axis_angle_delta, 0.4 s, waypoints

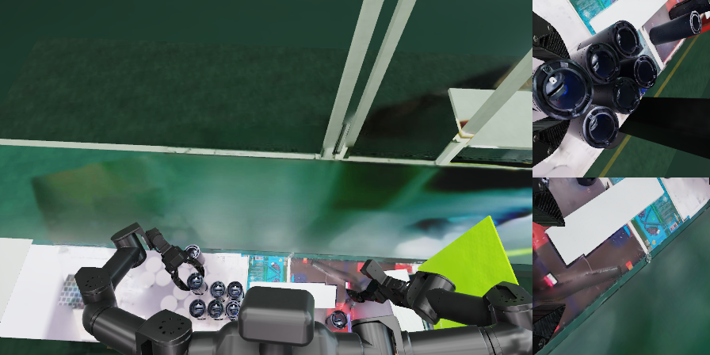R 250 -317 213, 33 38 -86, 77 -64 0, 85. L 254 291 167, -49 -51 -71, -72 69 0, 61. Camera -4 28 1489, 48 -1 -88, 1 -100 1

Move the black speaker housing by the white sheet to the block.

right position: 0.0 0.0 0.0; rotation: 0.47 0.16 0.87 0.1; gripper: 8.6
left position: -0.6 0.0 -0.2; rotation: -0.08 0.17 -0.98 1.3; gripper: 5.0
